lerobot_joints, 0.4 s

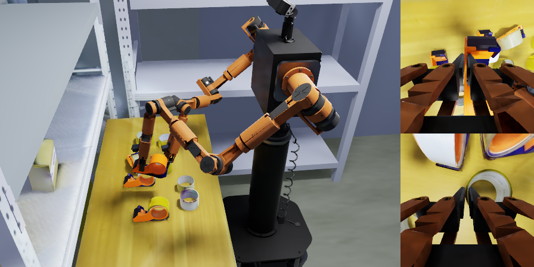R joints 141 -94 -136 -69 22 92 35, 499 -49 51, 34 6 -94, 17 -98 0, 6. L joints -136 -91 144 -80 -33 94 -47, 594 119 195, 19 -16 -97, -18 -98 12, 4. Camera 478 1312 1173, -9 -82 -56, -99 11 0
{"right_j1.pos": 140.6, "right_j2.pos": -93.8, "right_j3.pos": -136.4, "right_j4.pos": -69.4, "right_j5.pos": 21.7, "right_j6.pos": 91.5, "right_j7.pos": 35.1, "right_grip.pos": 9, "left_j1.pos": -135.9, "left_j2.pos": -90.9, "left_j3.pos": 143.6, "left_j4.pos": -80.3, "left_j5.pos": -32.9, "left_j6.pos": 94.3, "left_j7.pos": -46.9, "left_grip.pos": 5}

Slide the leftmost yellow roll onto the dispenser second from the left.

{"right_j1.pos": 141.4, "right_j2.pos": -93.6, "right_j3.pos": -135.2, "right_j4.pos": -71.7, "right_j5.pos": 22.1, "right_j6.pos": 94.4, "right_j7.pos": 35.4, "right_grip.pos": 0, "left_j1.pos": -135.9, "left_j2.pos": -91.0, "left_j3.pos": 143.6, "left_j4.pos": -80.3, "left_j5.pos": -32.7, "left_j6.pos": 94.2, "left_j7.pos": -47.0, "left_grip.pos": 0}
